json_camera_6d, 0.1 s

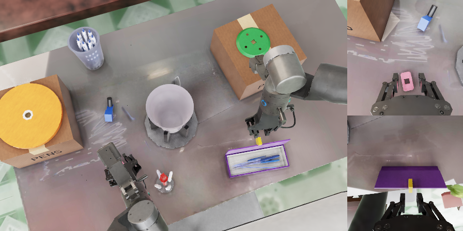R 217 42 938, 4 49 87, 98 -17 6, 21. L -147 123 1005, -37 -38 85, 85 -50 14, 37. Camera 1045, 0 -28 -96
{"right": {"position": [0.217, 0.042, 0.938], "rotation": [-0.179, -0.855, 0.487, 0.983, -0.174, 0.056], "gripper": 0.021}, "left": {"position": [-0.147, 0.123, 1.005], "rotation": [-0.370, -0.777, -0.510, 0.853, -0.501, 0.144], "gripper": 0.037}}

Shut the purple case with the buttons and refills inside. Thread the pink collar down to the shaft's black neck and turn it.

{"right": {"position": [0.217, 0.042, 0.938], "rotation": [-0.179, -0.855, 0.488, 0.983, -0.174, 0.056], "gripper": 0.022}, "left": {"position": [-0.148, 0.124, 1.005], "rotation": [-0.371, -0.777, -0.509, 0.852, -0.502, 0.146], "gripper": 0.038}}
